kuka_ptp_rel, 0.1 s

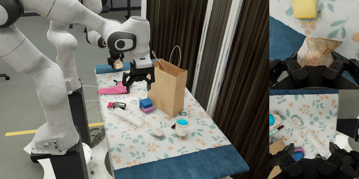R joints 11 -29 -9 -154 -5 125 48, 371 -238 260, 0 0 -100, -100 -6 0, 85. L joints 30 10 0 -163 -3 183 47, 346 455 49, 16 10 -98, -84 -51 -19, 75. Camera 200 -1069 818, 15 82 -55, 98 -18 0

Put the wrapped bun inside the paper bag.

R: GRIP(85.0)
L: PTP_REL {A1 -0.11, A2 -4.79, A3 0.06, A4 -0.12, A5 1.98, A6 -4.67, A7 -2.81}
L: GRIP(75.6)
